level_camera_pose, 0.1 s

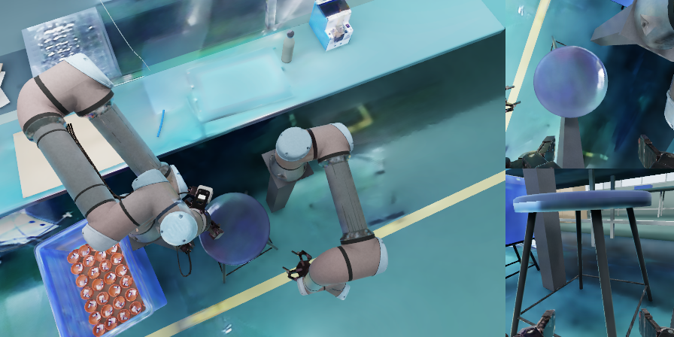R 176 1657 79, -81 33 49, 53 5 85, 88. L -146 1008 183, 9 96 27, -71 -13 69, 88. Camera 1962, 0 95 32, 100 0 0
R544914270419533549553505585088 L464752296509596527429487569088

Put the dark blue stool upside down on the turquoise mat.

R544914270419533549553505585087 L463753294509596528430486570088
